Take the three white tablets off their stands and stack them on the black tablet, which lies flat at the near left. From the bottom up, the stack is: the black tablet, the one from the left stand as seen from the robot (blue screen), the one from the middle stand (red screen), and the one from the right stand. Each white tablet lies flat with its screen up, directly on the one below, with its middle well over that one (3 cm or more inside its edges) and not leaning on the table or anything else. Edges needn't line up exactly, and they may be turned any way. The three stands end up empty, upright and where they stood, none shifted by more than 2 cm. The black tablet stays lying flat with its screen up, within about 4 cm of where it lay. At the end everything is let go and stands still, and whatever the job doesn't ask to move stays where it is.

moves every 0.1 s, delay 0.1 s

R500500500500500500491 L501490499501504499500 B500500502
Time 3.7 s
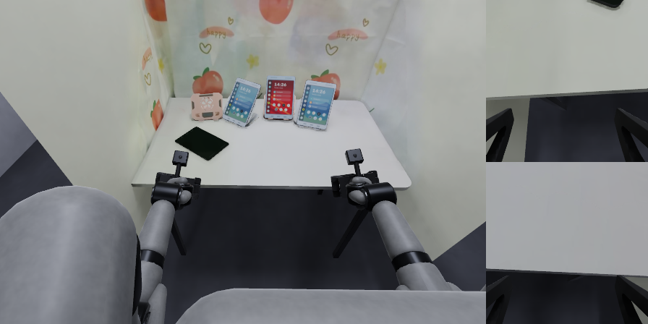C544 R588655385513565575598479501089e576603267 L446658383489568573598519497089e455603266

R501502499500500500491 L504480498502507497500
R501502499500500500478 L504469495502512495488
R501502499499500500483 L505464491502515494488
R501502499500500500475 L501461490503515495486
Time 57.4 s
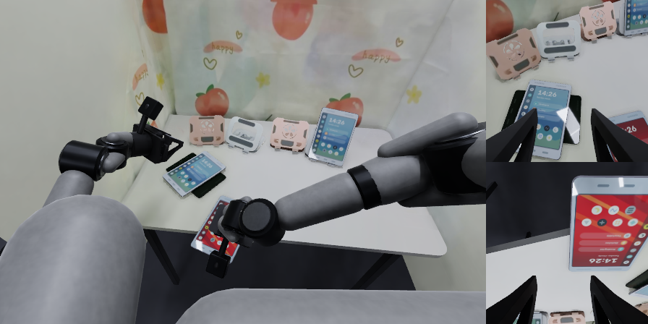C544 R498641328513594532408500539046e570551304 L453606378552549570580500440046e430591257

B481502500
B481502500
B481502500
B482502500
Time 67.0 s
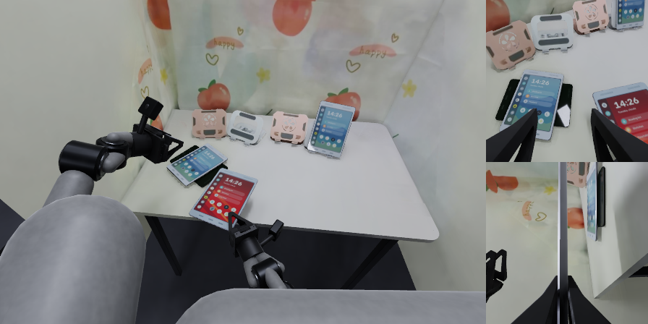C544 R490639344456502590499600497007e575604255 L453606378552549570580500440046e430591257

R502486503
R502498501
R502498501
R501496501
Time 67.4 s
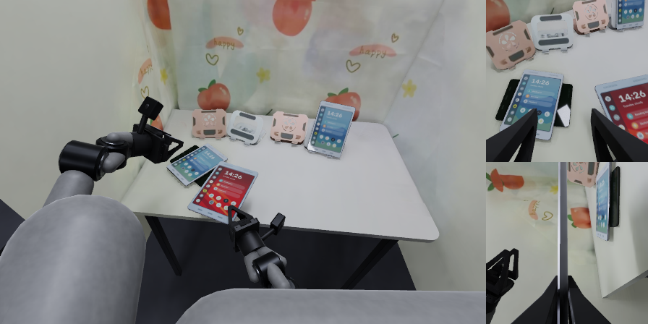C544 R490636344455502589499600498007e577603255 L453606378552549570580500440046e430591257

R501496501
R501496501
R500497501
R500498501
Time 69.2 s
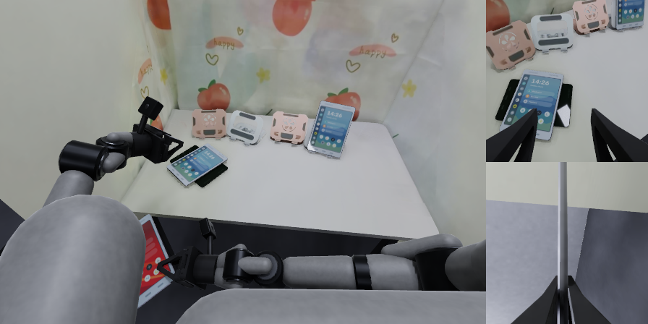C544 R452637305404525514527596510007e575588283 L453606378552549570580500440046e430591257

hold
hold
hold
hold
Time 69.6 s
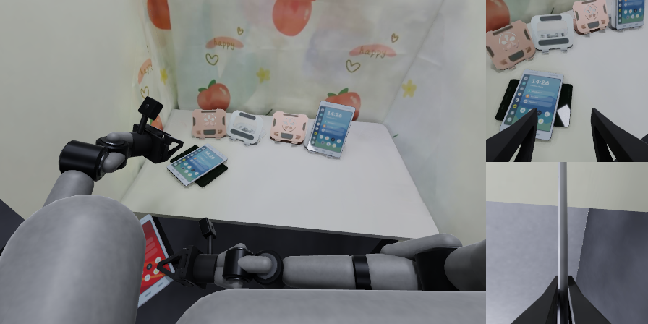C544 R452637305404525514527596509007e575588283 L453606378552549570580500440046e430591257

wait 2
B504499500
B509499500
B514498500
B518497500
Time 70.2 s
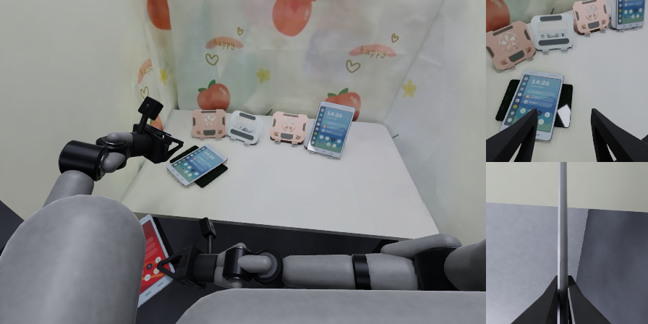C544 R452637305404526513527596509007e575588283 L453606378552549570580500440046e430591257

B519497500
B519497500
B519497501
B518496500
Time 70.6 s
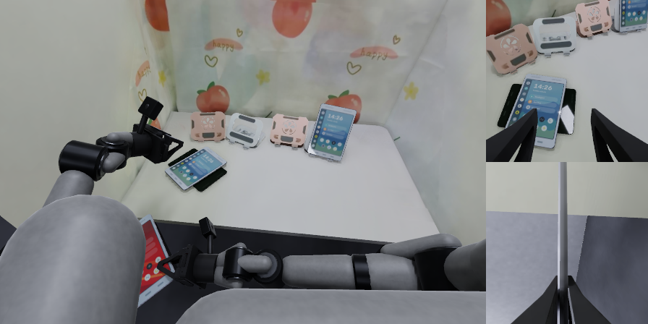C544 R452637305404526514527596509007e575588283 L453606378552549570580500440046e430591257

B518496500
B518496500
B518497500
B519497500
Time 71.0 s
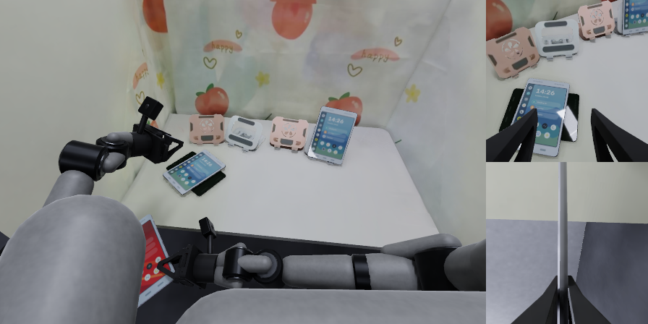C544 R452637305404526514527596509007e575588283 L453606378552549570580500440046e430591257

B519497500
B519496500
B519496500
B518496500
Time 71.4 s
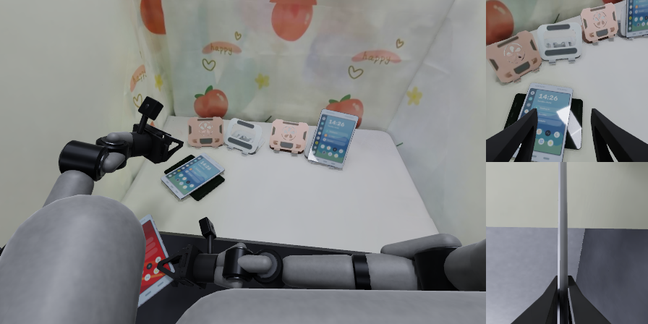C544 R452637305404526514527596509007e575588283 L453606378552549570580500440046e430591257

B518496500
B518497500
B518497500
B519497500
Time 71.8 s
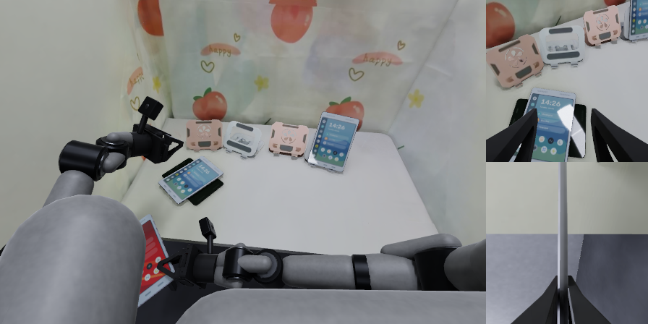C544 R452637305404526514527596509007e575588283 L453606378552549570580500440046e430591257

B519496500
B519496500
B519496500
B518497500
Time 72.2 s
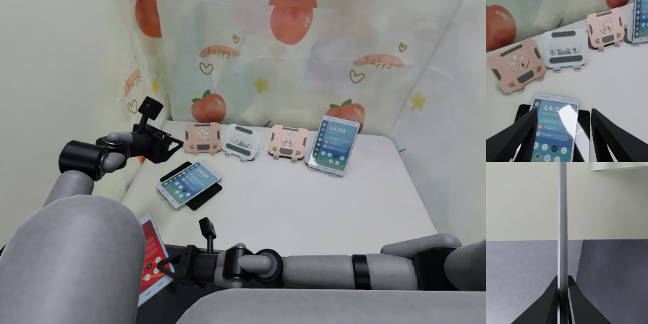C544 R452637305404526514527596509007e575588283 L453606378552549570580500440046e429591257

B518497500
B518497500
B518496500
B519496500
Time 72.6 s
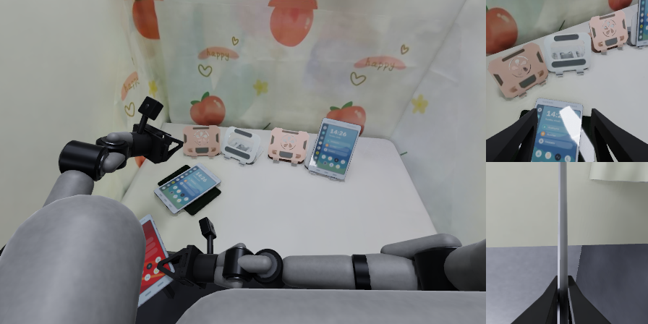C544 R452637305404526514527596509007e575588283 L453606378552549570580500440046e430591257

B519496500
B519496500
B519497500
B518497500
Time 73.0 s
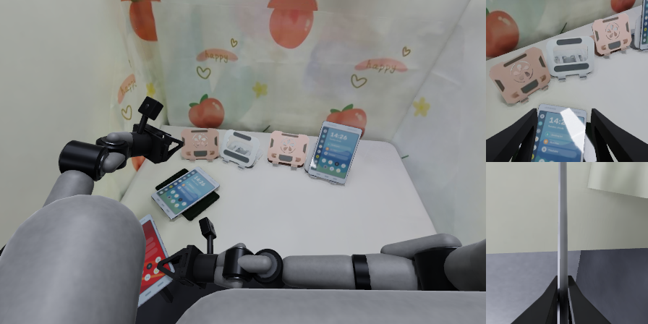C544 R452637305404526514527596509007e575588283 L453606378552549570580500440046e430591257

B518497500
B518496501
B519496500
B519496500
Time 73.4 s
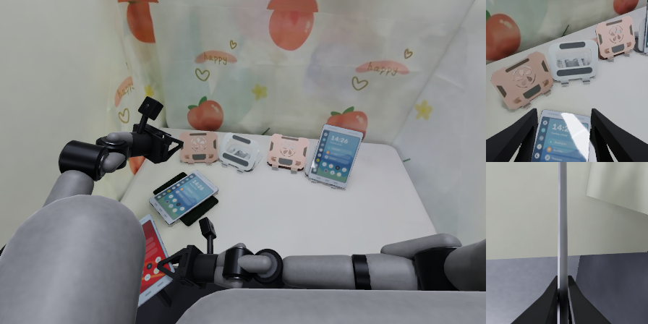C544 R452637305404526514527596509007e575588283 L453606378552549570580500440046e430591257

B519497500
B519497500
B518497500
B518496500
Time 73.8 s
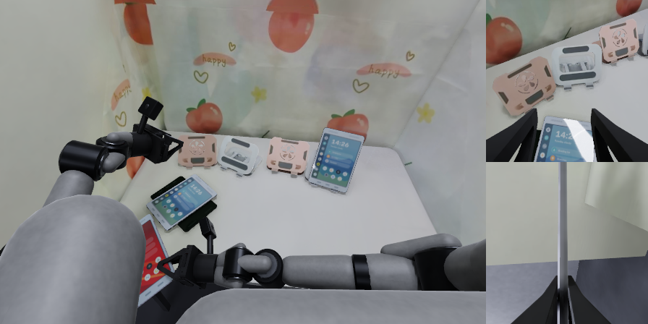C544 R452637305404526514527596509007e575588283 L453606378552549570580500440046e430591257

B518496500
B518496500
B519496500
B519497500
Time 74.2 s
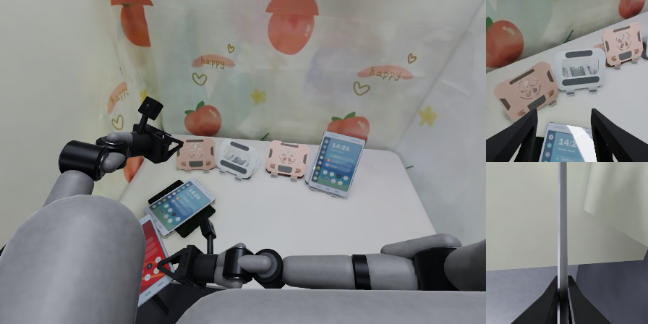C544 R452637305404526514527596509007e575588283 L453606378552549570580500440046e430591257

B519497500
B519497500
B518496500
B518496500
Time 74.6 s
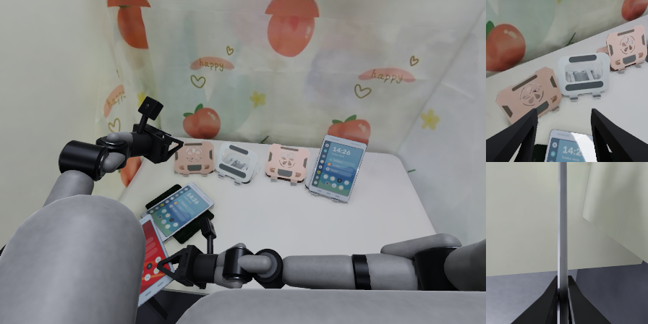C544 R452637305404526514527596509007e575588283 L453606378552549570580500440046e430591257

B518496500
B518497500
B519497500
B519497500
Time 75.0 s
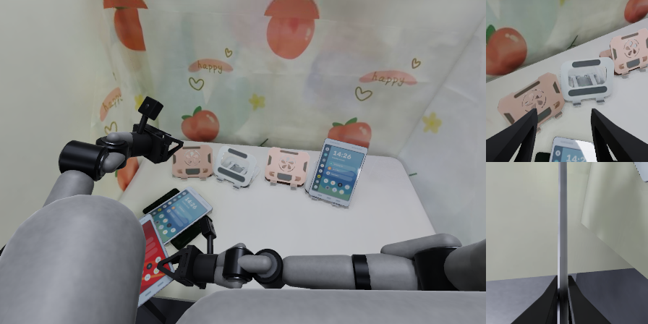C544 R452637305404526514527596509007e575588283 L453606378552549570580500440046e430591257

B519496500
B519496500
B518496500
B518496500
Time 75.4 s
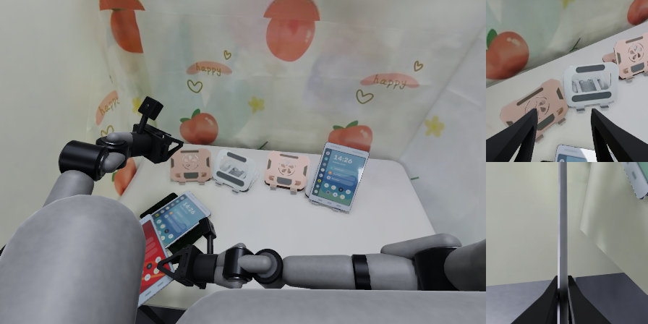C544 R452637305404526514527596509007e575588283 L453606378552549570580500440046e430591257

B518497500
B518497500
B519497500
B519496500
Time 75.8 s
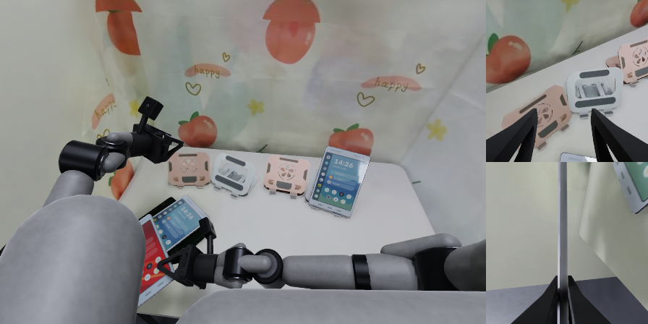C544 R452637305404526514527596509007e575588283 L453606378552549570580500440046e430591257

B519496500
B519496500
B519497500
B518497500
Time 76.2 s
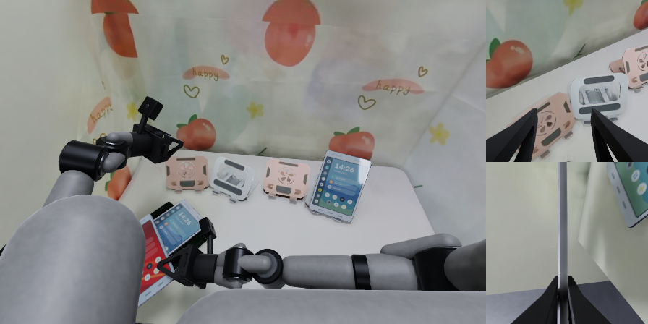C544 R452637305404526514527596509007e575588283 L453606378552549570580500440046e430591257

B518497500
B518496500
B518496500
B519496500
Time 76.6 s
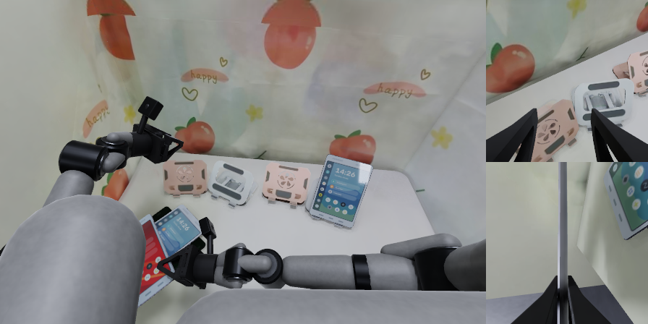C544 R452637305404526514527596509007e575588283 L453606378552549570580500440046e430591257

B519496500
B519497500
B519497500
B518497501
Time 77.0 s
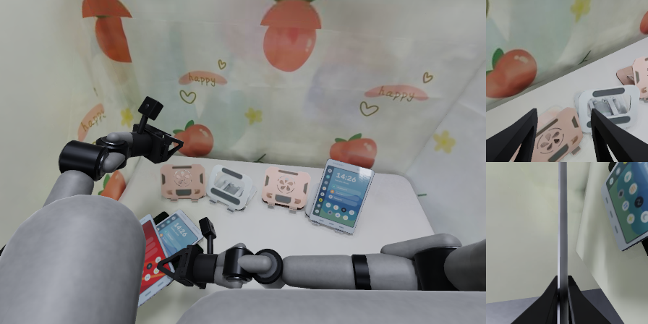C544 R452637305404526514527596509007e575588283 L453606378552549570580500440046e430591257

B518496501
B518496500
B518496500
B519497500
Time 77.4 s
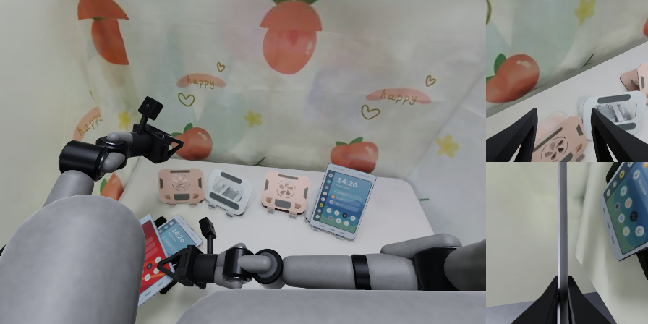C544 R452637305404526514527596509007e575588283 L453606378552549570580500440046e430591257

B519497500
B519497500
B519496500
B518496500
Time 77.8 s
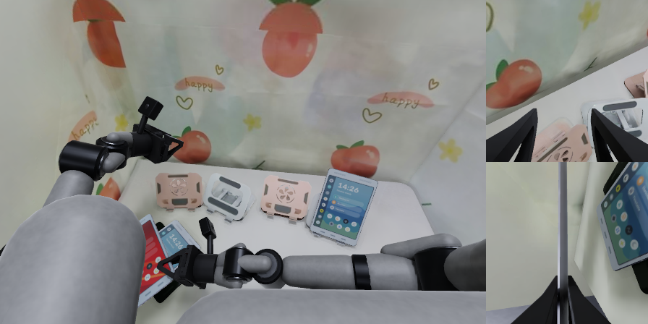C544 R452637305404526514527596509007e575588283 L453606378552549570580500440046e430591257

B518496500
B518496500
B518497500
B519497500
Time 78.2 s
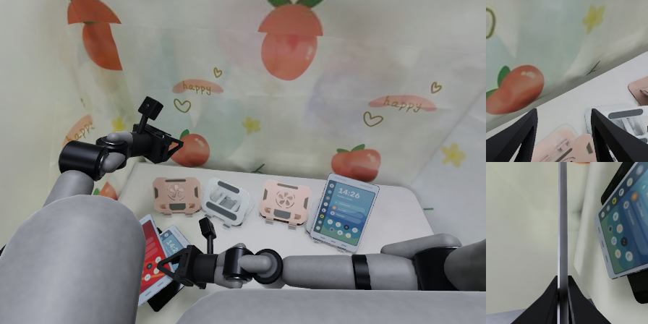C544 R452637305404526514527596509007e575588283 L453606378552549570580500440046e430591257

B519497500
B514497500
B509498500
hold
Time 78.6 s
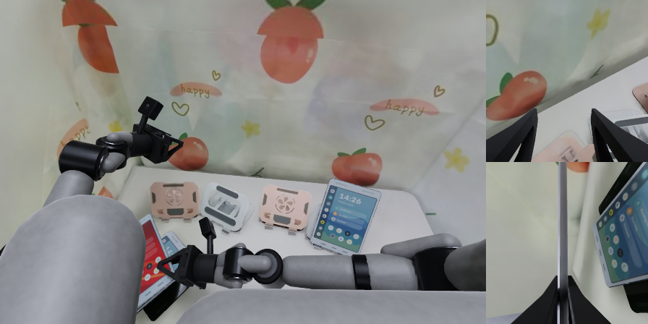C544 R452637305404526514527596509007e575588282 L453606378552549570580500440046e429591256

hold
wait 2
R500508501
R500516501
R499525501
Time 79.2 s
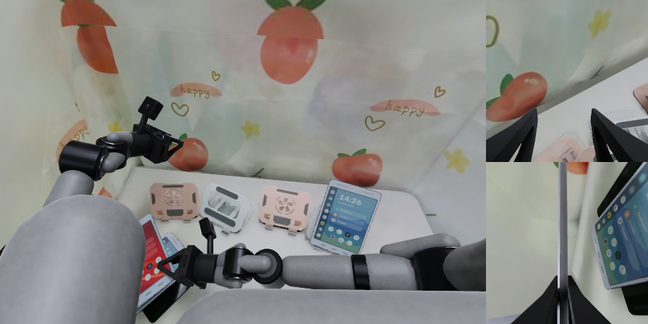C544 R452640306404526514527596508007e574589282 L453606378552549570580500440046e430591257

R500533500501500500494
R498528499
R497522499
R497516499501500502505
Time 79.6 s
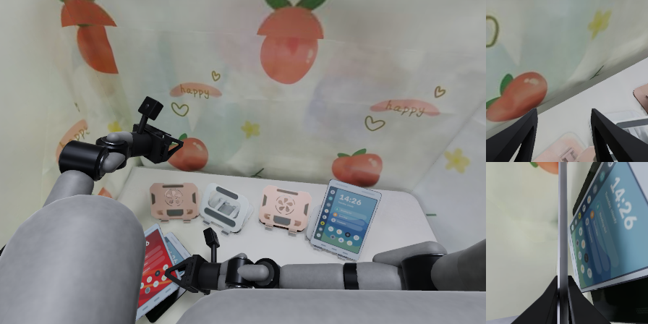C544 R452653306405527514528596508007e570592281 L453606378552549570580500440046e430591257

R498513500
R498508499500500500514
R499505500500500498514
R501506499499499494528
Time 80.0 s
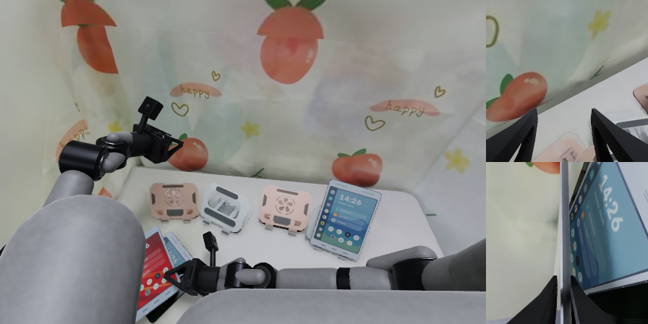C544 R451655306404525515526596509019e567593280 L453606378552549570580500440046e430591257

R501507499499499490520
R509505498498500486517
R518503498498500483508
R531504498499500486500
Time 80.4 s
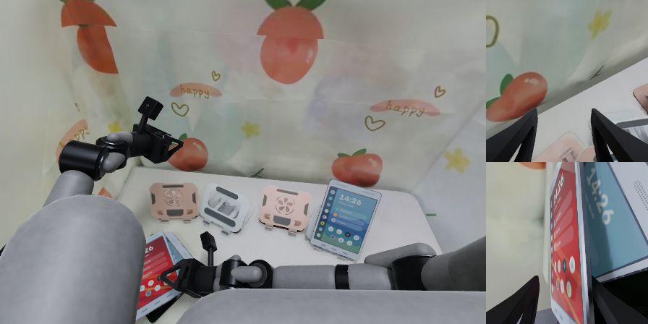C544 R452656304410541513542591506045e569591281 L453606378552549570580500440046e430591257

R542507499500500488500
R537509499499501491500
R533495499501500497500
R535482497502500501500e533477504
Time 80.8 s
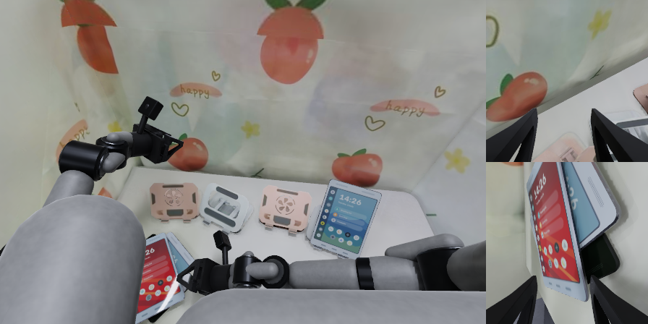C544 R466653302413548512549587507045e580584283 L453606378552549570580500440046e430591257

R529466499504499504500e534471506
R521456504506499505500
R510471505504500504500
R507494504
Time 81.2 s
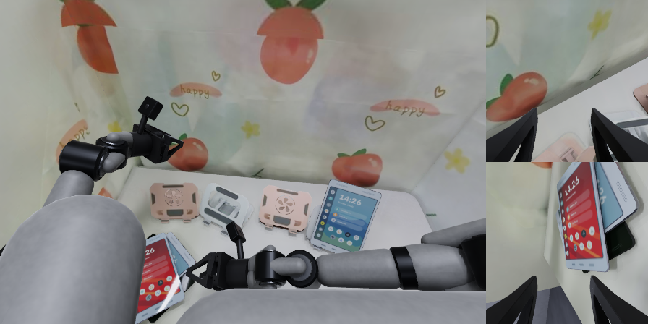C544 R471637303409540513541590513045e588578284 L453606378552549570580500440046e430591257

R507508500
R506507499
R505507499
R505506500
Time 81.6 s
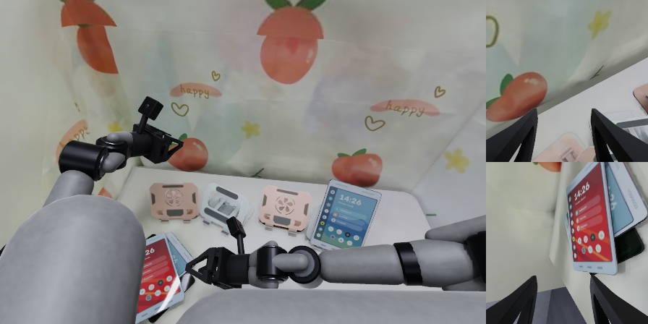C544 R471638303410541513542590513045e589577284 L453606378552549570580500440046e430591257

R504505500
R502503500
R501502500
hold
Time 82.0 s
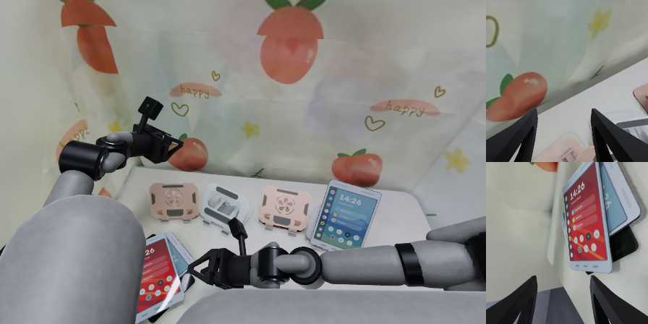C544 R472639303410541514543590512045e590576284 L453606378552549570580500440046e430591257

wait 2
R507500509504499498500
R514499518508499496500
R521498528511499494500
R522496532513499494500
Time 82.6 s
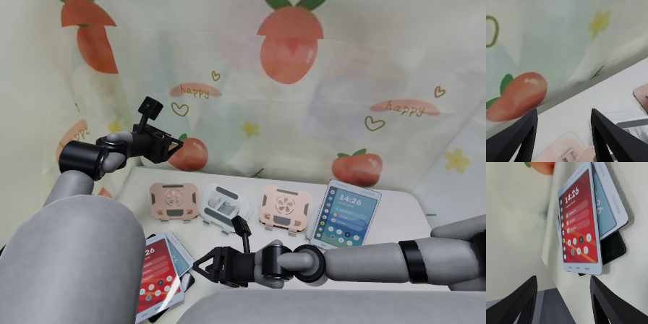C544 R478640309412545517548585521045e591573285 L453606378552549570580500440046e430591257

R520495531512499495500
R520495531512499495500
R522495532513498495500
R521495531512498495500
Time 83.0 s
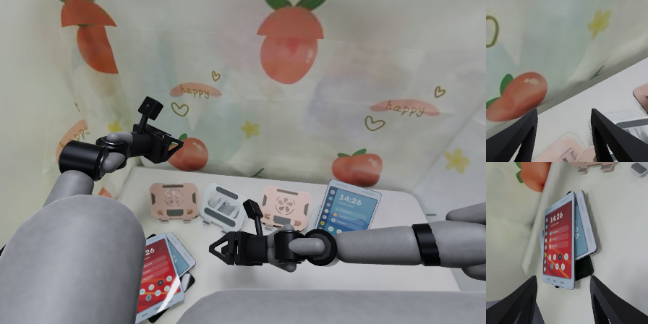C544 R485639319415548522552578533045e594567287 L453606378552549570580500440046e430591257

R521495532512499494500
R520495531513499494500
R520495530512499495500
R520495531511499496500e501484506
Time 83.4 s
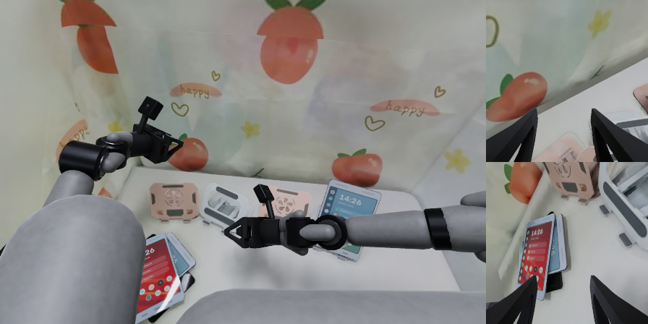C544 R494638330419550529558568545045e596562289 L453606378552549570580500440046e430591257

R521496533512498495500e500485506
R519495531512498495500
R516502528508496500500
R516509530506494503500
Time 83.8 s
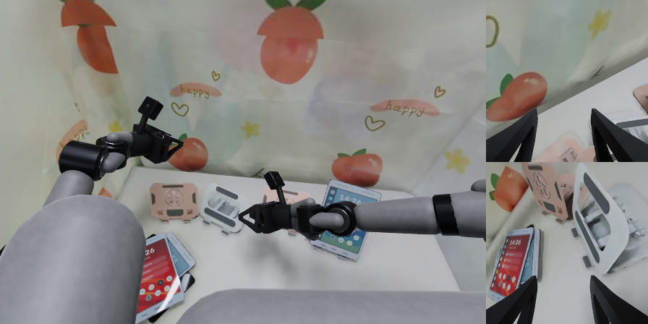C544 R501638342419549533559558556045e596559290 L453606378552549570580500440046e430591257

R514511525504495503500
R498512514501494505500
R485513508499492507500
R484512506499494506500
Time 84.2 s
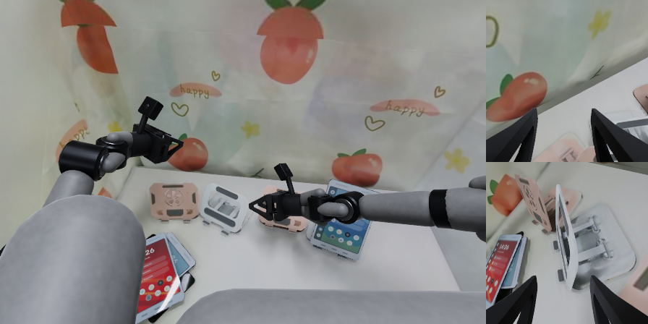C544 R505644351414543529551559562045e593561292 L453606378552549570580500440046e430591257

R485507504499495505500
R485505502499496504500
R486504502499497503500
R488503501499497502500
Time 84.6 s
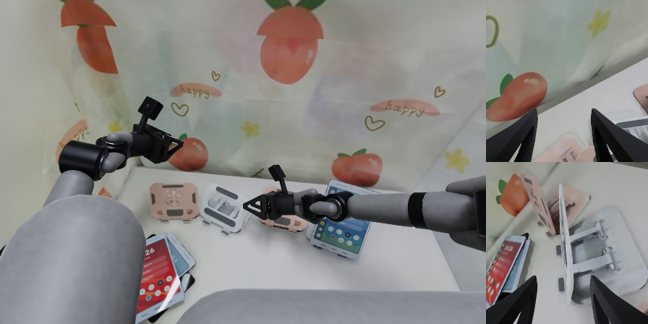C544 R501646353411538525545562564045e588566293 L453606378552549570580500440046e430591257

R490502501500497502500
R492501501500497502500
R492501501500498501491
R490502501500499500491
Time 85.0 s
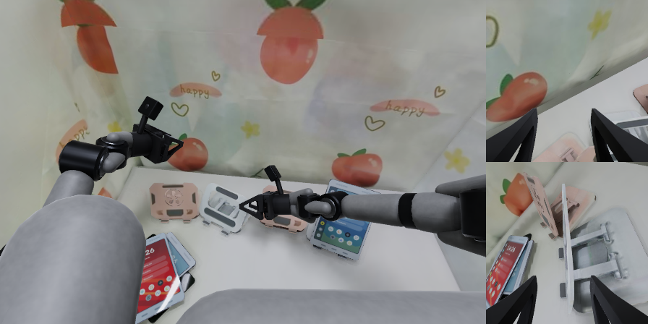C544 R499648354410537523542563565041e585568294 L453606378552549570580500440046e430591257

R491501501500499500495
R494500500499499501464
R497500500499500500464
R498499500500500500480
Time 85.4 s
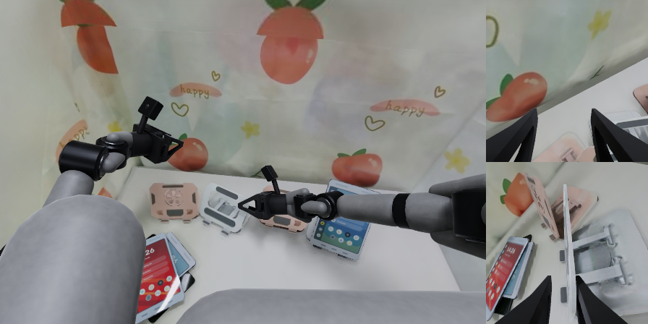C544 R497648354409536522541564565003e583569295 L453606378552549570580500440046e430591257

R498499500
hold
hold
R498499500
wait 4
R498500497500502500498
R497499494500504501498
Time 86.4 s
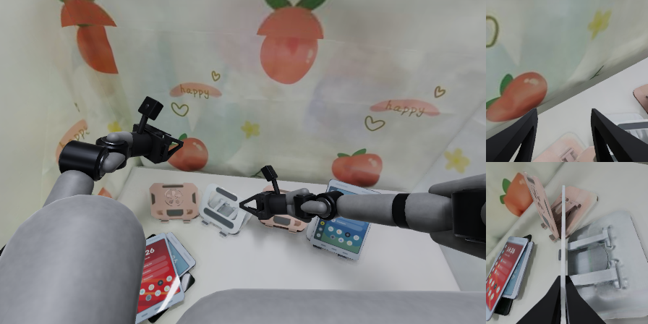C544 R496648354410537523543563565003e584569294 L453606378552549570580500440046e430591257

R499499495499503501498
R501500496499504501498
R500500495500506501498
R500499497500504501498
